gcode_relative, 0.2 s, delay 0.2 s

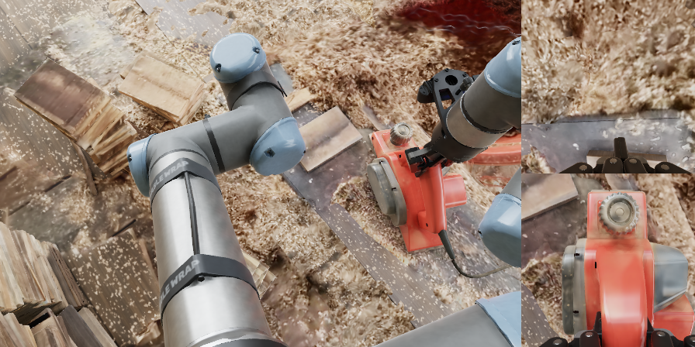R 445 -46 129, 0 0 -100, 12 -99 0, 33. L 523 219 63, -6 -22 -97, 89 42 -15, 0. Camera 194 281 811, 37 -3 -93, -9 -100 0

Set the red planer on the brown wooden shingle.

T1 G91 G1 X0.2 Y-0.9 Z10.8 A0.1 B-0.1 C0.1 S0.1
